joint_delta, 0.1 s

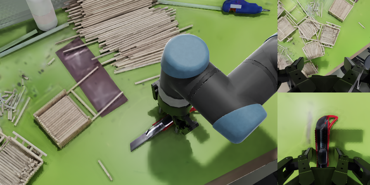R joints -164 -86 145 -148 -90 96, 281 -90 18, -1 0 -100, -98 -18 1, 50. L joints -203 -117 117 -89 -89 18, 325 322 306, -2 3 -100, -66 -75 -1, 85. Camera 52 106 792, 38 -18 -91, -43 -90 0

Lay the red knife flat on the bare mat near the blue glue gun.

R500492501500499500460
